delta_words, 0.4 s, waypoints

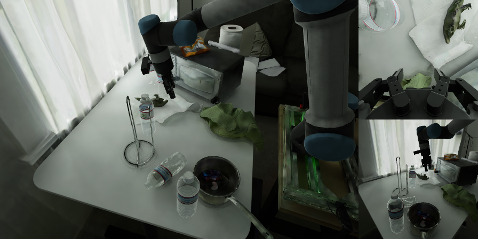R -30 511 746, 25 97 3, -3 -3 100, 66. Camera 682, 0 67 74, 100 0 0

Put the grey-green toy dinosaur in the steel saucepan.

R left 116 down 65 away 97 tipnear 1 cw 4 tipright 6
